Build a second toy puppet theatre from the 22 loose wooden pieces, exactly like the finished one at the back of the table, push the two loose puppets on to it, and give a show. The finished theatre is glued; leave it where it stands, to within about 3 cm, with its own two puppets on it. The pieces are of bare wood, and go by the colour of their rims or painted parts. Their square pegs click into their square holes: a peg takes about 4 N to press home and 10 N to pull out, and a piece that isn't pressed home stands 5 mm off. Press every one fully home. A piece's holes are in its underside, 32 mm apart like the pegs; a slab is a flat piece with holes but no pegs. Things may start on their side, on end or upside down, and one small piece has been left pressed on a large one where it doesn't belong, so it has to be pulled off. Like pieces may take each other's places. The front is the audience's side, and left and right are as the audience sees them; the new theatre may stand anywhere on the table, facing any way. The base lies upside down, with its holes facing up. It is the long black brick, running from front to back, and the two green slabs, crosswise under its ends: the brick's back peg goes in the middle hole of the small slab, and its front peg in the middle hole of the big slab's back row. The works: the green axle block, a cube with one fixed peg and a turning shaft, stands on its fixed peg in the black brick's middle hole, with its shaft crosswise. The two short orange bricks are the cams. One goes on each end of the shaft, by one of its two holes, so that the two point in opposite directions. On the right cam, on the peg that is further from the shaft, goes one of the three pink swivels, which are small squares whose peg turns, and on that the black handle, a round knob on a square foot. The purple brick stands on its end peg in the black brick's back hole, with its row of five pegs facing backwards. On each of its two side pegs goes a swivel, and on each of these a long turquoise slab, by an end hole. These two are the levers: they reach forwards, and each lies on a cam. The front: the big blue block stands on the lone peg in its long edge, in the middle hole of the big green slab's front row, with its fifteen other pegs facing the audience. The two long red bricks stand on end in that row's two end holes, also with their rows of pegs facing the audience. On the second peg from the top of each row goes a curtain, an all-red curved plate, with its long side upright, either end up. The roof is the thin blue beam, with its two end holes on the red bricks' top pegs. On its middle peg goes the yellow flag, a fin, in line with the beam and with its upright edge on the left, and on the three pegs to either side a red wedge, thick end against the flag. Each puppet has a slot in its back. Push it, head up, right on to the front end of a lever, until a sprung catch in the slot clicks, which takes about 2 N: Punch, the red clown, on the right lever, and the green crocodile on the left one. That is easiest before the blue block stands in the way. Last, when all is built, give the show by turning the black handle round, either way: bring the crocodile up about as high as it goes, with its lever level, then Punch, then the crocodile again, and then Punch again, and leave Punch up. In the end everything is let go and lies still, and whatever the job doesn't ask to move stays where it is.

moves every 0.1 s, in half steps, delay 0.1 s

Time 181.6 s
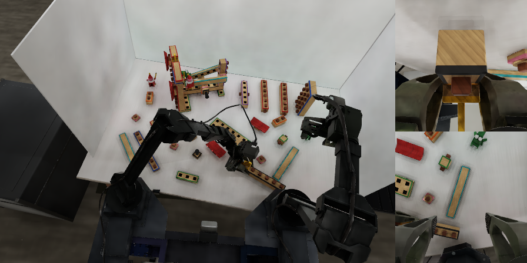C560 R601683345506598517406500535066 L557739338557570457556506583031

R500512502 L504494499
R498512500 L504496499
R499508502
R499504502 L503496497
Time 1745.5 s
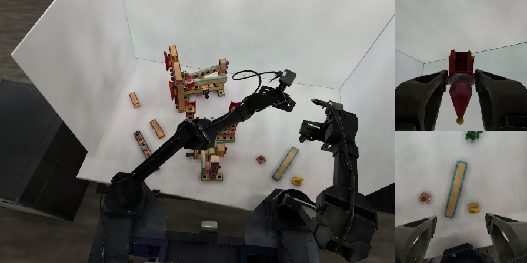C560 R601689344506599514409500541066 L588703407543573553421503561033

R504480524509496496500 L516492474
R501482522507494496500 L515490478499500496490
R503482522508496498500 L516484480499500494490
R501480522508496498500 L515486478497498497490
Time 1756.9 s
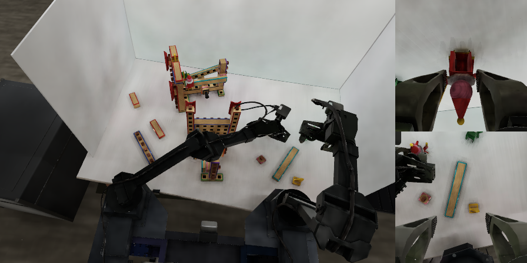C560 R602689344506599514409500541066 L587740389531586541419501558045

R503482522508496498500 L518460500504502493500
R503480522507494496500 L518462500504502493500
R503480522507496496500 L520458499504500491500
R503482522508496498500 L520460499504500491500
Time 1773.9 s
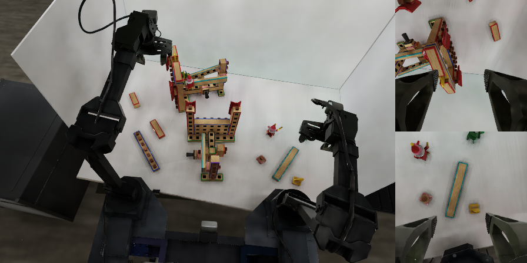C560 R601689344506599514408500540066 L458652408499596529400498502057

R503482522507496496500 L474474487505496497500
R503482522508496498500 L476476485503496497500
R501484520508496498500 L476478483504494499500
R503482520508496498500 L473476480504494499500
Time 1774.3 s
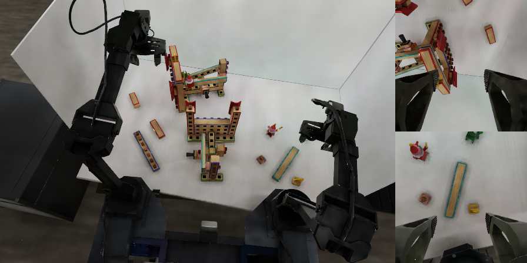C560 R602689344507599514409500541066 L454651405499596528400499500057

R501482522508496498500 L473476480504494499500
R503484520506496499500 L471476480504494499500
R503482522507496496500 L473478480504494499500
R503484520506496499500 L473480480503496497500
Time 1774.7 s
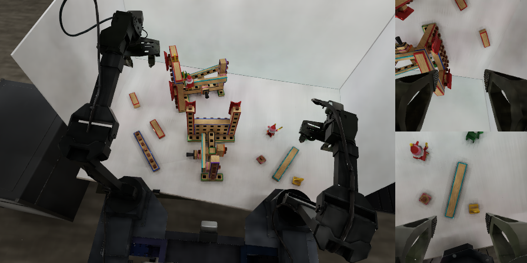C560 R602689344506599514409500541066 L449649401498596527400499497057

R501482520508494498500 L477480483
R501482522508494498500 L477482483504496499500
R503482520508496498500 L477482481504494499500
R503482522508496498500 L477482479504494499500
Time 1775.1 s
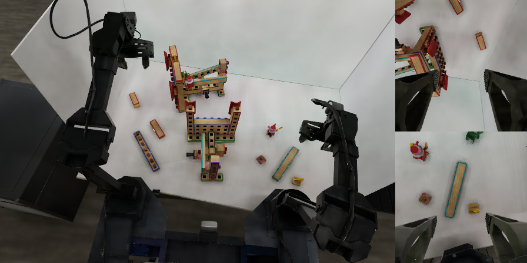C560 R601689344506599514409500541066 L445648398499597526400500496057

R503482520508496498500 L474480477504494499500
R503482520507496496500 L476482477504494499500
R503482522507494496500 L476482477501494498500
R503482522507496496500 L476482477501494498500
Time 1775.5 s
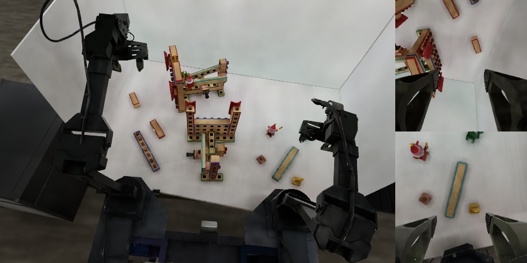C560 R602689344506599514409500541066 L441646394498597525400500493057

R503482522508496498500 L479486482
R501482522508494498500 L479488480
R501482522508494498500 L480488478504496499500
R503482520508496498500 L480488474504494499500
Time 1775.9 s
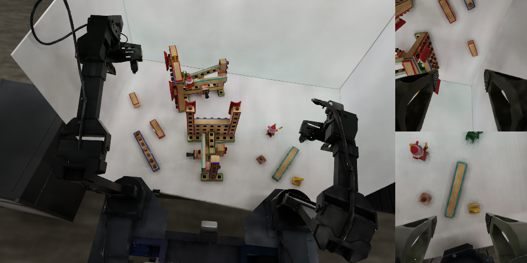C560 R602689344506599514409500541066 L438646390499597524400501491057

R503484520506496499500 L480488476502494500500
R503482522507496496500 L480488474502494500500
R503482520508496498500 L478492474501494498500
R503482520508494498500 L478490474501494498500
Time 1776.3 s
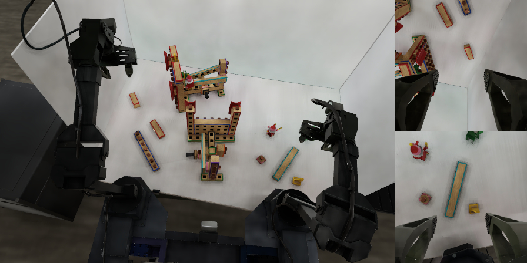C560 R602689344506599514409500541066 L434645385498597523401501488057

R503480522507496496500 L481490480504494499500
R501482522508496498500 L485496481502494500500
R503482522507496496500 L486498476
R503482522508496498500 L484500475501494498500
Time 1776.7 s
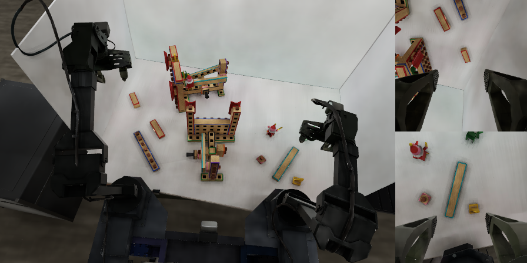C560 R602689344506599514409500541066 L431645380498598522401502486057

R503482520508496498500 L483502473501494498500
R501480522508494498500 L482504475501494498500
R501480522508494498500 L484502477
R501482522508496498500 L482500475502494500500
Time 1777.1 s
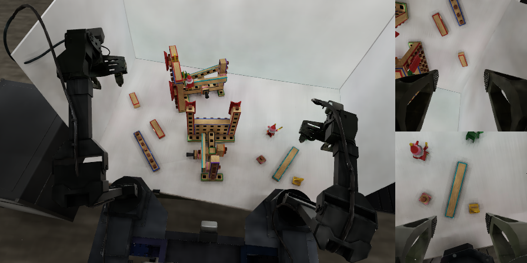C560 R601689344506599514409500541066 L428646375499598521401503484057

R503482522507496496500 L485500481502494500500
R505482521507496496500 L488508484
R503480522508496498500 L491516486502496500500
R501482522508496498500 L491522488502494500500
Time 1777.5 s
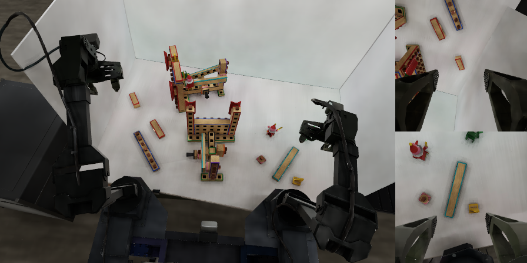C560 R602689344506599514409500541066 L426647371499598520402503481057

R503482522508496498500 L489524486
R503480522508496498500 L489522488502496500500
R504480524508496498500 L489522488501496498500
R503482522507496496500 L489522488502494500500
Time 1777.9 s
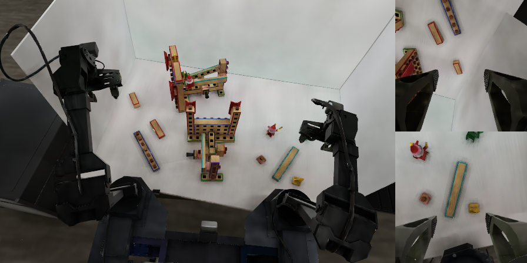C560 R601689344506599514409500541066 L425652367499598520402503480057

R503482522507496496500 L492514494
R503480522508496498500 L494516501
R501482522508494498500 L497524505
R502480524510494498500 L496528507
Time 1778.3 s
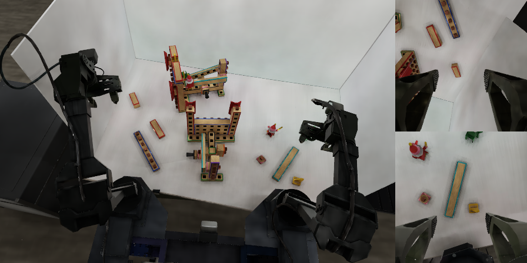C560 R602689344506599514409500541066 L424656365500598519403504478057

R503482522508496498500 L497530507
R503482522508496498500 L495530505
R503480522508496498500 L495530505
R504480524507496496500 L497530505
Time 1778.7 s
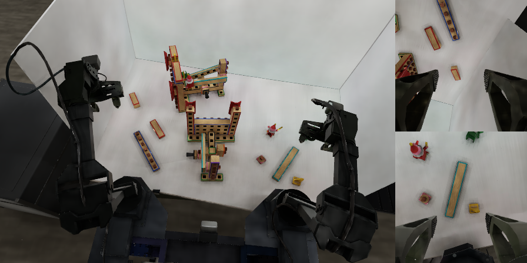C560 R601689344506599514409500541066 L424662365500598519403504478057

R503480522507494496500 L497526507
R503480522508496498500 L497524507
R503480522508496498500 L499528504
R503482522508496498500 L499528504
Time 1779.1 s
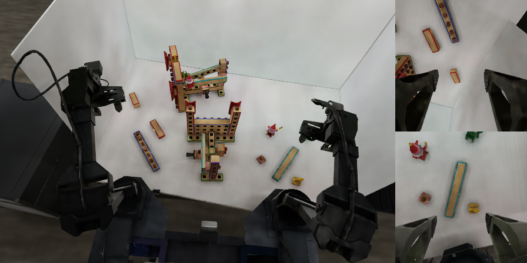C560 R602689344506599514409500541066 L424667365499598519403504478057

R501480522508496498500 L499530504
R503480522508496498500 L499530504
R503480522508496498500 L499530502
R504480524507494496500 L499530502
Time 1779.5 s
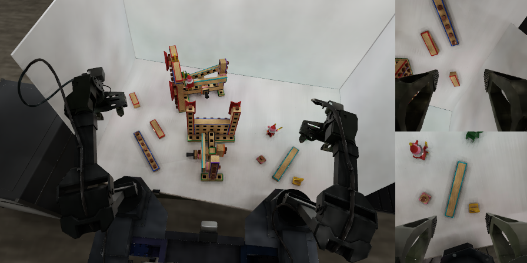C560 R601689344506599514409500541066 L424673364499598519403504478057

R503482522507494496500 L499524504
R504480524508496498500 L499524504
R503482522508496498500 L500526502
R504480524508496498500 L500528500
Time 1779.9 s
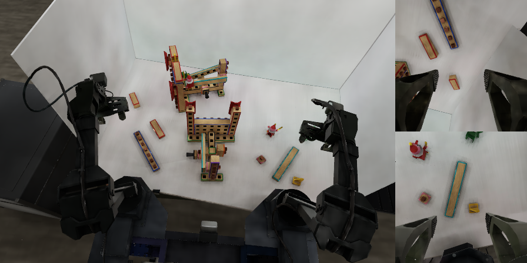C560 R601689344506599514409500541066 L424678363499598519403504478057

R503480522508496498500 L500530500
R503480522510496498500 L499524502
R503480522508496498500 L499512506
R503480522509496496500 L499504504
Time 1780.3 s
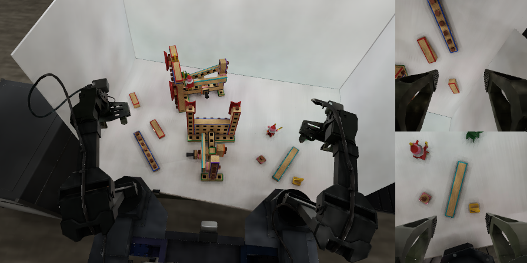C560 R601689344506599514409500541066 L424683362499598519403504478057

R504480524509496496500 L499500506
R503482522507496496500 L500496508
R503482522508494498500 L498498509
R501482522508494498500 L498496509
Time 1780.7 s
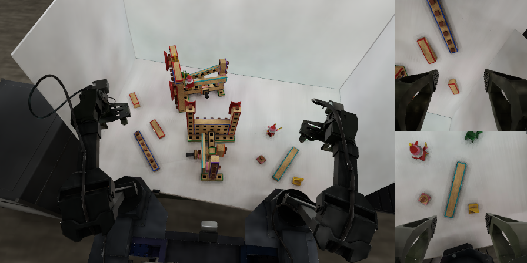C560 R602689344507599514409500541066 L424684362499598519403504478057

R501484533506496499500 L498496509
R500486545506498501500 L499498506
R498488554504498501500 L497498507
R500486551506498501500 L498498509
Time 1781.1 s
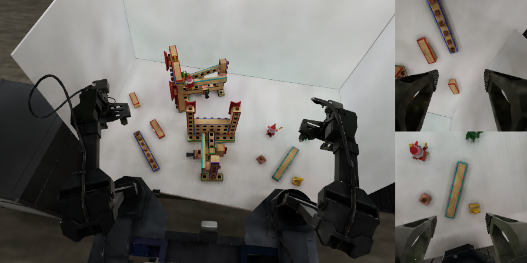C560 R602690346505599512409500542066 L424684362499598519403504478057

R498486554508496498500 L497500507
R498488554508498498500 L498498509
R495488559506498501500 L498498509
R495490559506498501500 L498496509
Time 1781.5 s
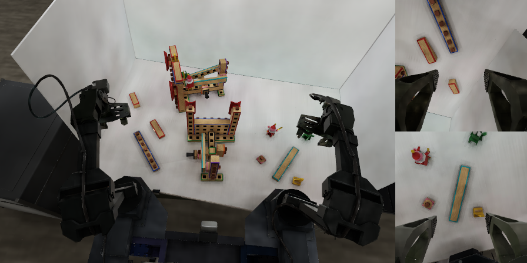C560 R601691350504599511410499544066 L424684362499598520403504478057

R496488561508498500500 L500496508
R493488559508500500500 L498496509
R493488559508500500500 L498498509
R493490557506498499500 L498498509
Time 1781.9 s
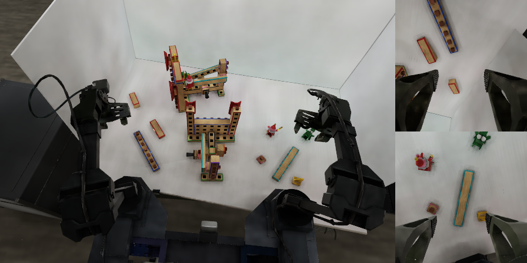C560 R600693356503600509411499546066 L424684362499598520403504478057

R491492558506498499500 L499498506
R489494558506498501500 L497498507
R490494556506498501500 L499498506
R491492558508498500500 L497498507
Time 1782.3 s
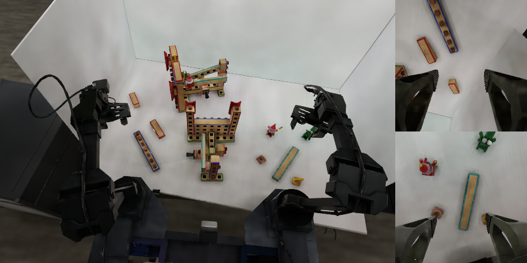C560 R599695361502600507412499548066 L424684362499598520403504478057

R490490556508498500500 L498498509
R488494556508498500500 L497498507
R486494555508498500500 L498496509
R486496555508498500500 L498496509
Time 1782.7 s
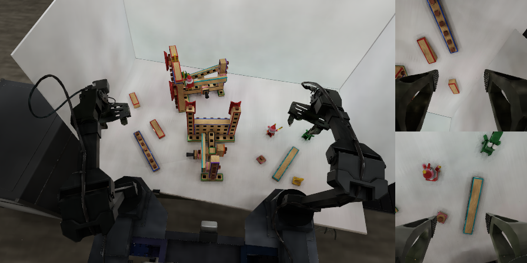C560 R598697366501600505413499550066 L424684362499598520403504478057

R484496555508498498500 L499498506
R485496557508498498500 L499498506
R485496557508498500500 L498496509
R486494555508498500500 L498498509
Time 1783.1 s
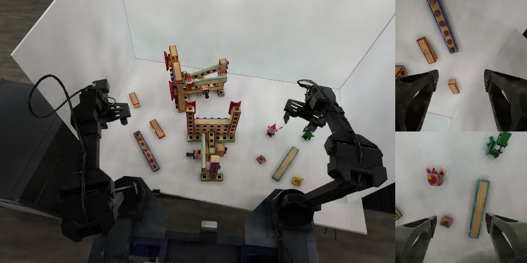C560 R596700371501600504415499552066 L424684362499598520403504478057

R483496551508498500500 L498496509
R483500551508498500500 L498498509
R481500552508498500500 L499498506
R480500554508498500500 L498498509
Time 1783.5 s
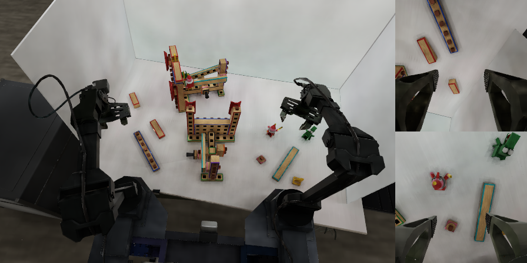C560 R594704375500600502416499554066 L424684362499598520403504478057

R480496556508498500500 L499500506
R480500554508498500500 L498498509
R481496552508498500500 L499498506
R481498552510496500500 L499498506
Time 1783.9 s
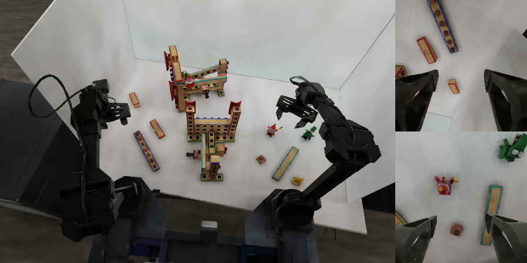C560 R592707379500600500417500556066 L424684362499598520403504478057

R480500548510498500500 L497498507
R480500548508498500500 L498496509
R480498548508498500500 L499498506
R482496545510496498500 L499498506
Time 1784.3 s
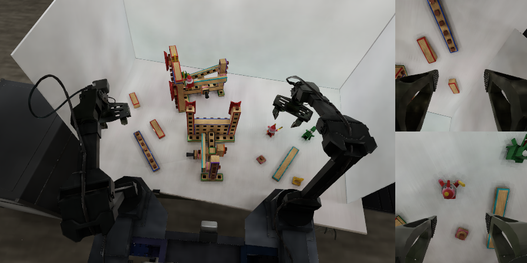C560 R590711382500600499418500557066 L424684362499598520403504478057

R483496543510496498500 L499498506
R486492544510498500500 L499498506
R485492541510496500500 L499498504
R484492539510496500500 L497496507
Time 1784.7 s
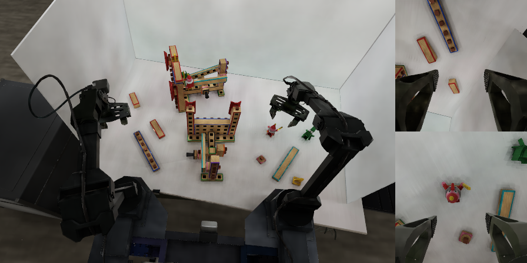C560 R589714384500600498419501558066 L424684362499598520403504478057

R486488536510496500500 L497498507
R488486536510496500500 L497498507
R489488531510496500500 L499498506
R491490531510496500500 L497496507
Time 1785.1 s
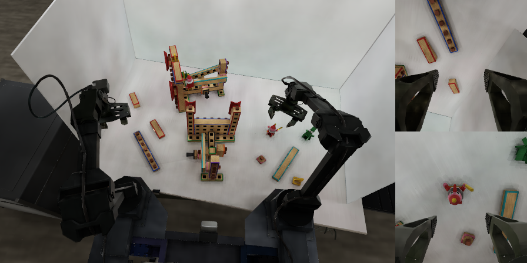C560 R588716385500600497419502559066 L424684362499598520403504478057

R491488533512494499500 L499500504
R490490529510496500500 L497496507
R490492529510494500500 L499498506
R489494525510494500500 L499498506
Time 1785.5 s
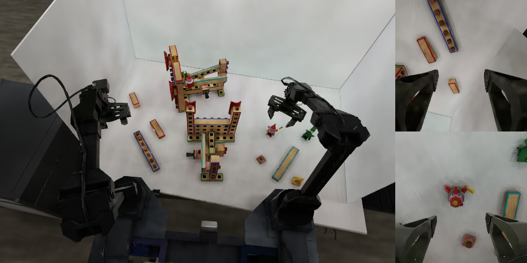C560 R588717386500600498419501559066 L424684362499598520403504478057

R489494523508496500500 L497498507
R489494523508494500500 L499498506
R489496521508494500500 L499498504
R487494524508494500500 L499498506
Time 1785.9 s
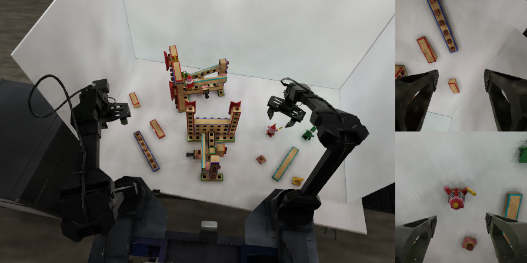C560 R588719386500600498419501559066 L424684362499598520403504478057

R487496522508494500500 L499498504
R489492521508496500500 L499498506
R489488523508496500500 L499498504
R491486523508496500500 L499498506
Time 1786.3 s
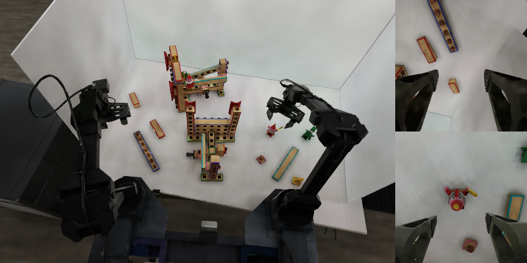C560 R588720386500600498419501559066 L424684362499598520403504478057

R491486523508494500500 L499498506
R491484523508494500500 L499498506
R491484523508494500500 L499498506
R490484521508496500500 L499498506
R490486521508496500500 L497496507
R490484521508494500500 L499498504
R489486523508494500500 L499498504
R490486521508494500500 L497496507
R489484523508494500500 L499498504
R491484523508494500500 L499498504
R491484523508494500500 L499498506
R491484523508496500500 L499498504
R490484521508496500500 L499498504
R491482525508494500500 L497498505
R489484523508494500500 L497498507
R491484523508494500500 L499498506
R491484525510494500500 L499498504
R491484525508496500500 L499500504
R489482523508496500500 L499498506
R490486521508494500500 L499498504
R491482525510494500500 L499498506
R489482525510494500500 L499498506
R489482523508494500500 L499498506
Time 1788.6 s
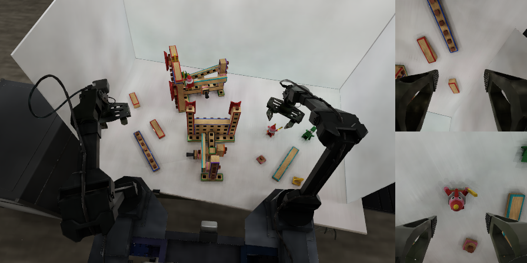C560 R588721386500600498419501559066 L424684362499598520403504478057

R491482523508494500500 L499498504
R485488524509492502500 L499498506
R479496523511490502500 L499498506
R476504522511488502500 L499498504
R476506522509488502500 L499498504
R481512523509490502500 L499498506
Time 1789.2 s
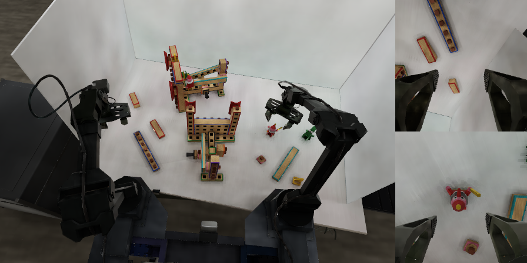C560 R586722386499600499418500557066 L424684362499598520403504478057

R485518524509492502500 L497498505
R489524523508494500500 L499498506
R489526521508494500500 L497498505
R489524523508496500500 L499498504
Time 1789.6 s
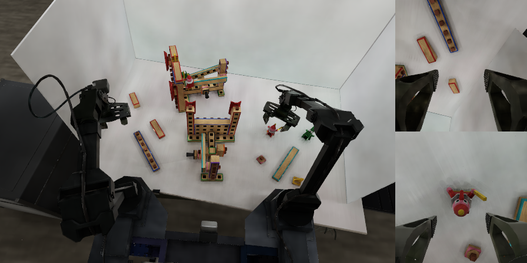C560 R586728386499600499417500556066 L424684362499598520403504478057

R489522523508496500500 L499498506
R489512521508494500500 L499498504
R489506523508494500500 L497498505
R489504523508496500500 L497498507
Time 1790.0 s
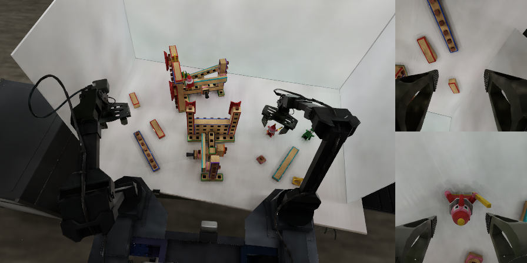C560 R586734386499600499417500556066 L424684362499598520403504478057

R491506523508494500500 L499498506
R489504523508494500500 L497498507
R489500521508496500500 L497498505
R489498525508496500500 L497498505
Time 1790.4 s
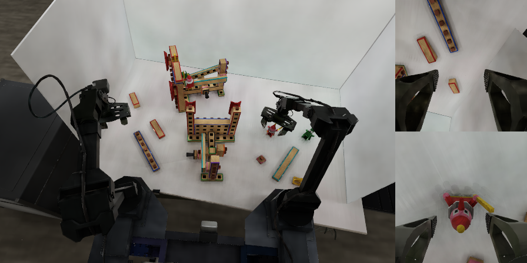C560 R586737386499600499417500556066 L424684362499598520403504478057

R489500523508494500500 L499498506
R491498523508494500500 L499498506
R491490525508494500500 L499498504
R491488523508494500500 L499498504
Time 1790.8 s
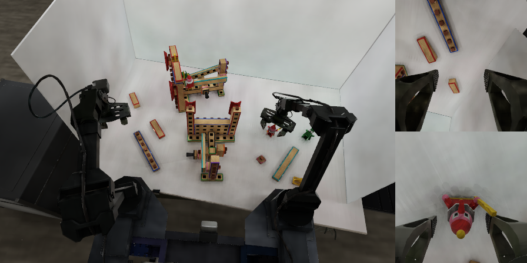C560 R586739386499600499417500556066 L424684362499598520403504478057

R491486525508494500500 L499498506
R491486523508494500500 L499498504
R491486525508494500500 L499498504
R491488523508494500500 L499498504
R491486523508496500500 L499498506
R489486523508496500500 L499498504
R491486523508494500500 L497498507
R491486523508494500500 L499498504
R489486523508494500500 L499498504
R491486525508496500500 L499498504
R491486523506494501500 L499498506
R489486523508494500500 L499498504
R489486525508496500500 L499498504
R490486527508494500500 L499500504
R491486525508496500500 L499498504
R492484527510496500500 L497498505
R490484527510494500500
R490484527510494500500 L499498504
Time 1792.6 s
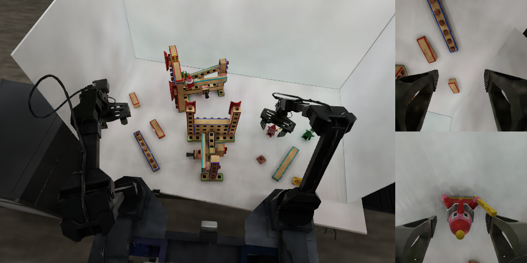C560 R586739386499600499417500556066 L424684362499598520403504478057

R489486523508494500500 L499498506
R489484523508494500500 L497498505
R489484523508494500500 L499498504
R489484523508494500500 L499498504
R489484523508494500460 L499498504
R489486523508496500460 L499498504
